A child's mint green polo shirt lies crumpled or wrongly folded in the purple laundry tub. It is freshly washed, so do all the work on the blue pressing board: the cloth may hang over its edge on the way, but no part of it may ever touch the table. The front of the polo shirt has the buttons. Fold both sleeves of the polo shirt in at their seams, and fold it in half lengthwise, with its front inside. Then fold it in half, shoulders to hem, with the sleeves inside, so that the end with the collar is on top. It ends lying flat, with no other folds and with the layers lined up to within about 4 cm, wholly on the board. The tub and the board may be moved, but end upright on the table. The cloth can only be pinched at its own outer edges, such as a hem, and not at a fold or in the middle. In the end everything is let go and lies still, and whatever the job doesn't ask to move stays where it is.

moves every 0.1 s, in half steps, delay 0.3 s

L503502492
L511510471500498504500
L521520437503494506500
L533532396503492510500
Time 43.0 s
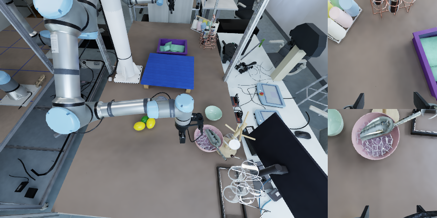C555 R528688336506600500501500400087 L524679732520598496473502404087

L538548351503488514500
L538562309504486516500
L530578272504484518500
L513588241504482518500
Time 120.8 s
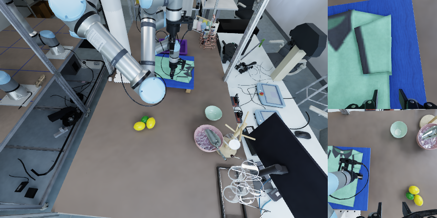C555 R513619439500600500494500400042 L521718492500600500476500403042

L496510500
L496510500
L498510498
L498508498
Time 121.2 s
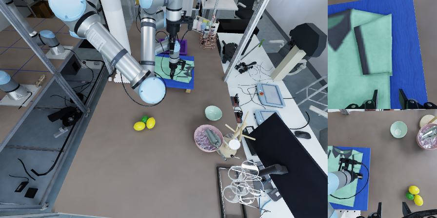C555 R513619439500600500494500400042 L521719493500600500476500403042

L498508498
L498508498
L498508498
L496510498
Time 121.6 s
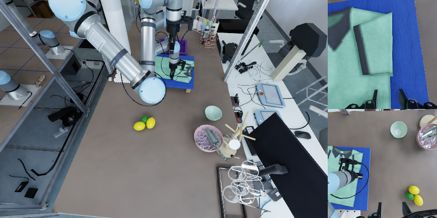C555 R513619439500600500494500400042 L521720493500600500476500403042

L496510498
L496510498
L498510498
L498510498
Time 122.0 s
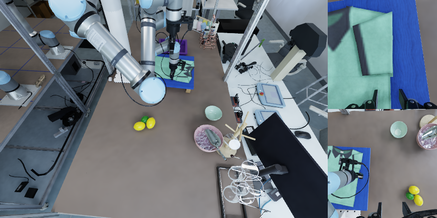C555 R513619439500600500494500400042 L521721493500600500476500403042

L498510498
L498508498
L496508498
L496508498
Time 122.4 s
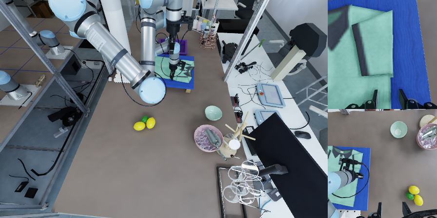C555 R513619439500600500494500400042 L521722493500600500476500403042

L496510498
L498510498
L498510500
L498510500
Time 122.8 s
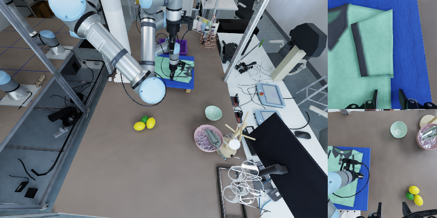C555 R513619439500600500494500400042 L521723493500600500476500403042

L500500500
hold
hold
L500496502
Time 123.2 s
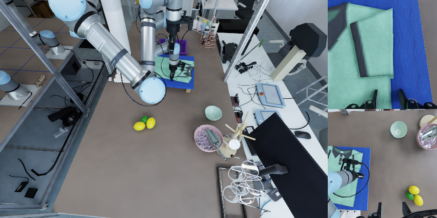C555 R513619439500600500494500400042 L521724493500600500476500403042

L498494502
L500492500
L500492498
L500492498
L500494498
L500494496500500500460
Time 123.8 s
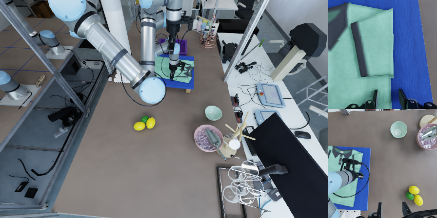C555 R513619439500600500494500400042 L521724493500600501476500403041

L500494496498500500460
L500494496498500500460
L500494496
L500496496500500500472
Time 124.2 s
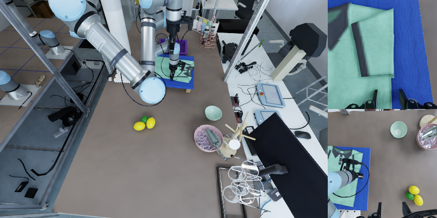C555 R513619439500600500494500400042 L521723493500600501476501403041

L500498498500500500487
L500500500500500500488
L500500500500500500488
L500502500500500500488
